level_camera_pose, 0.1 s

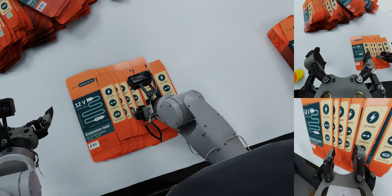R -19 1031 219, -47 87 16, 82 36 45, 55. L -307 810 164, -18 61 77, 97 0 23, 120. Camera 1063, 0 97 25, 100 0 0
R495758305453587516582536545055 L423703291482561577597500523120

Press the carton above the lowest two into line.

R496758305453587516582535545055 L423703291482561577597500523121
